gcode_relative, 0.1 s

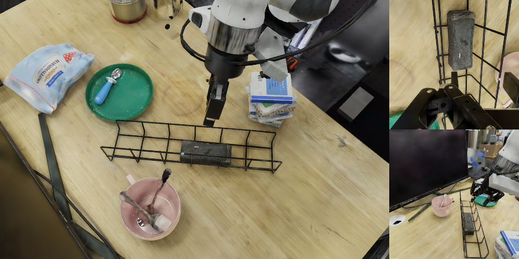R 521 172 170, 33 12 -94, 71 62 32, 59. Camera 774 402 757, -30 -34 -89, -75 66 0

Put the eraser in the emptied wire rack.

M2
